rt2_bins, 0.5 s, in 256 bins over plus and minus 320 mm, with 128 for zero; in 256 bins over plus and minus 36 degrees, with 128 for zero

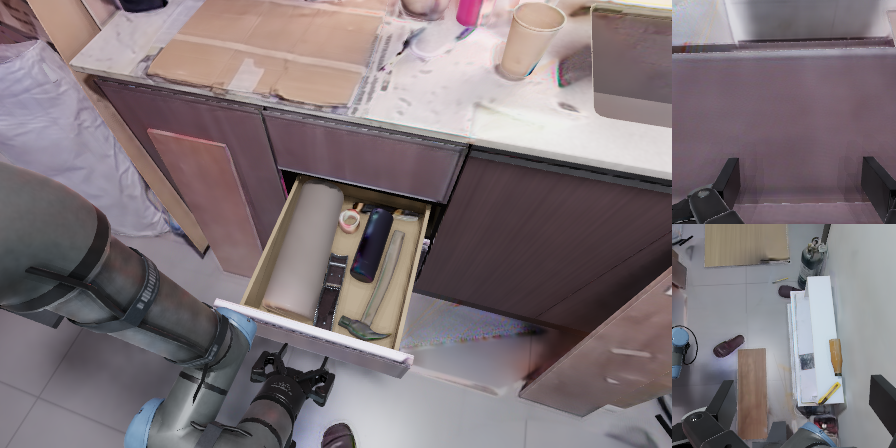R 264 -330 1011, 47 -1 -88, -1 -100 0, 88. L 478 298 139, 0 71 -71, -100 0 0, 80. Camera 610 197 898, -19 46 -87, 95 30 -5

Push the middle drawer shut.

0 128 128 128 128 128 128 0 128 135 129 128 128 128 21
